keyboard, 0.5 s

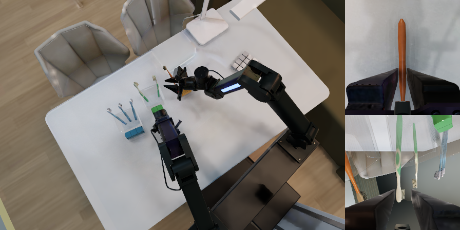R -27 874 341, -95 28 12, -18 -22 -96, 25. L 5 1018 93, 17 98 -13, -61 0 -79, 11. Camera 1032, 0 98 21, 100 0 0

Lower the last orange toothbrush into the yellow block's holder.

R> d25 r22 s20 i1 q5 j1 L> d1 r22 i2 e1 x11
